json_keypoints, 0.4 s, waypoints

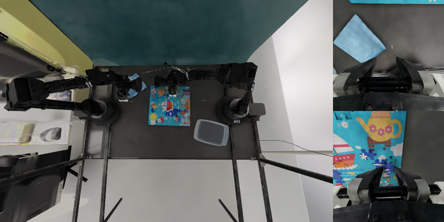R 164 -39 26, 0 -1 -100, 100 -3 0, 25. L 101 251 124, 0 1 -100, -100 3 0, 49. Camera -156 -10 807, 20 2 -98, 0 -100 -2
{"right": {"points": [164.0, -37.9, 145.7, 140.8, -38.3, 25.8, 186.3, -39.6, 25.6]}, "left": {"points": [101.4, 250.6, 243.8, 66.4, 252.3, 124.0, 135.4, 250.2, 123.6]}}

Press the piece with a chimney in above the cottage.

{"right": {"points": [171.5, -30.2, 138.3, 153.7, -30.3, 18.4, 188.4, -31.4, 18.3]}, "left": {"points": [101.1, 251.4, 243.5, 65.8, 252.7, 123.5, 135.9, 250.0, 123.4]}}
